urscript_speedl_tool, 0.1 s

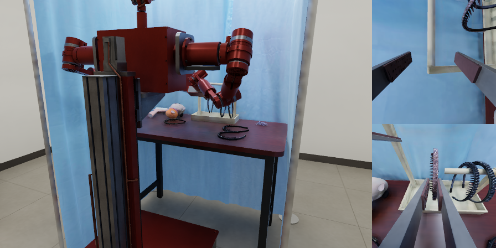R 144 229 1599, 36 43 83, 92 -1 -39, 13. L 104 142 1718, 75 25 62, -12 96 -25, 80. Camera 387, 0 25 97, 100 0 0

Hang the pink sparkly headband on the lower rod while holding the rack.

speedl(in_tool([0.013, 0.003, 0.007, 0.00, 0.00, 0.00]), a=5) # right
rq_move(255) # right
speedl(in_tool([0.023, 0.011, 0.002, 0.00, 0.00, 0.00]), a=5) # left
rq_move(39) # left
